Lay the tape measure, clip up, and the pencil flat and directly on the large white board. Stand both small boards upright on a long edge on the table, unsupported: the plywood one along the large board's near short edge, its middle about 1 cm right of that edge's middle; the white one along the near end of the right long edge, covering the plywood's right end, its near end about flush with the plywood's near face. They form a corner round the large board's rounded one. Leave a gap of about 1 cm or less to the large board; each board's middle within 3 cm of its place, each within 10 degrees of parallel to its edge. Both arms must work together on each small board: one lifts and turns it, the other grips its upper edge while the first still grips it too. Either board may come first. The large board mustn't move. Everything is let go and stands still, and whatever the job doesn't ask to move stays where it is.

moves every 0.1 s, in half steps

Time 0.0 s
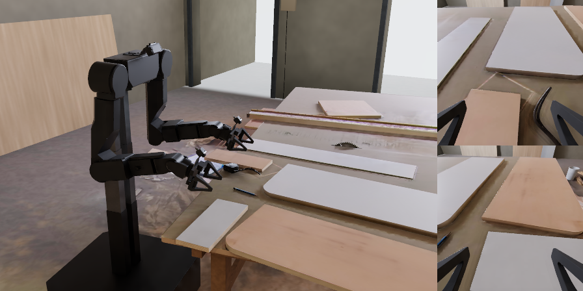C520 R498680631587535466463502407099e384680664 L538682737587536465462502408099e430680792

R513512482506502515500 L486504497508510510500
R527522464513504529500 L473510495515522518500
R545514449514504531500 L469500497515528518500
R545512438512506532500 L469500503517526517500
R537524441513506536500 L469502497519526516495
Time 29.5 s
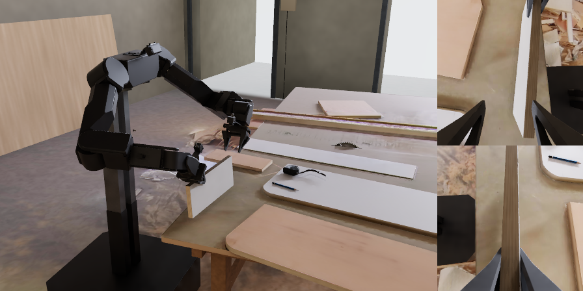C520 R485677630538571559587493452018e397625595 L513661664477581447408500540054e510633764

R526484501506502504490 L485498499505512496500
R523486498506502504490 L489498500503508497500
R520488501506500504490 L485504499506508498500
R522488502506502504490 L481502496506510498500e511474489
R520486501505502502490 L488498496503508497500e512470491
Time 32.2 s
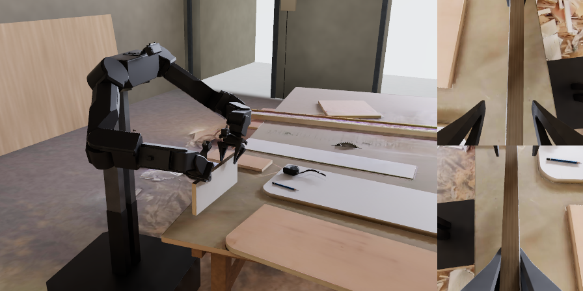C520 R490675631534570562587501451018e404624595 L509672660475584451412501547054e510631759

L482528487
L482524487
L484520487
L482518487
L483518489
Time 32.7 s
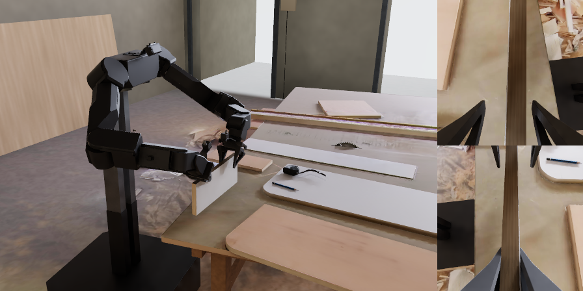C520 R490675631534570562587501451018e404624595 L509675659475584451412501547054e509632757

L483518489499502503500
L481514490
L484510491
L484506491
L486506490
L486504490
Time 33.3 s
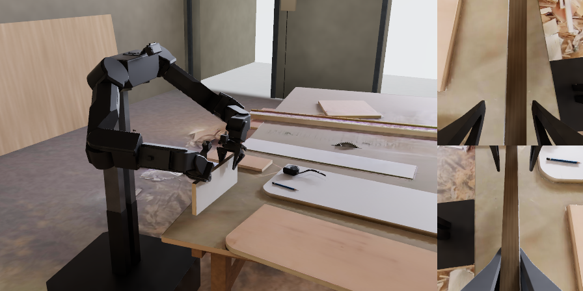C520 R490675631534570562587501451018e404624595 L508677659475583451412501547054e509633757

L486506490
L486504492
L493504498
hold
hold
hold
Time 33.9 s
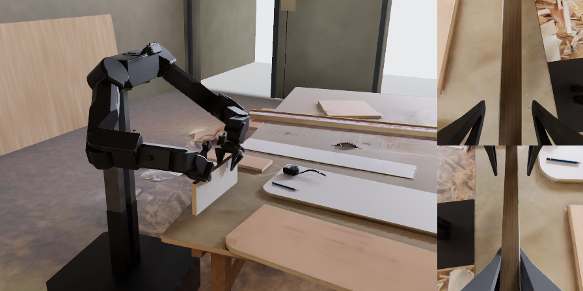C520 R490675631534570562587501451018e404624595 L506677658473583451412500548054e508634756

L500500500500500500460
L500500500500502500460
L500500500500500500460
L502500499500500500479
L501500497500500500483
